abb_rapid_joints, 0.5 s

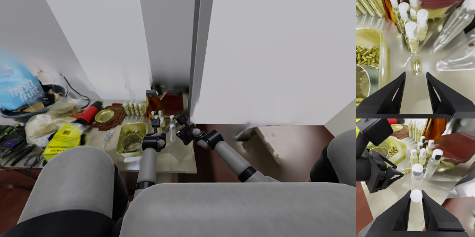R joints 4 16 -32 -106 -5 37 -20, 517 52 112, 52 60 -61, 76 -66 0, 24. L joints 20 1 -3 -113 -7 52 -3, 523 172 59, 65 -1 -76, 0 -100 1, 47. Torso joints 720. Base. Camera 64 58 706, 69 0 -72, 0 -100 0
T_ROB_R: MoveAbsJ [4.0,16.3,-32.0,-106.0,-4.8,37.1,-20.2], vmax, fine, tool0;
T_ROB_R: g_MoveTo 24.1;
T_ROB_L: MoveAbsJ [20.3,0.5,-2.5,-112.6,-7.5,52.4,-2.9], vmax, fine, tool0;
T_ROB_L: g_MoveTo 47.2;
Set_torso [720.0];
Set_base [0.0,0.0,0.0];

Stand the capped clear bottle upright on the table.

T_ROB_R: g_MoveTo 19.7;
T_ROB_L: MoveAbsJ [19.2,-1.3,-2.5,-111.0,-8.1,54.8,-1.4], vmax, fine, tool0;
T_ROB_L: g_MoveTo 48.2;
Set_base [-0.2,0.1,0.0];
